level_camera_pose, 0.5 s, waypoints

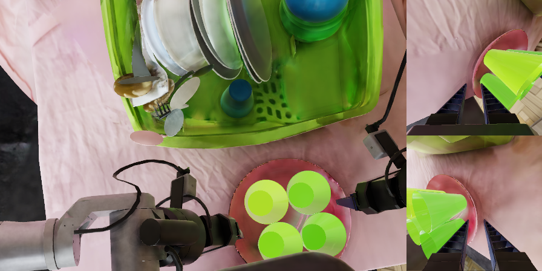R 270 934 55, -48 88 1, 84 46 30, 36. L 52 934 -18, 52 85 2, 81 -51 29, 36. Camera 974, 0 98 18, 100 0 0
R568734264452588501584546530036 L513734245552585502581449529036

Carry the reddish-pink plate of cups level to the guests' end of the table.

R566735264452588500584546530000 L514736245552585502581449529000
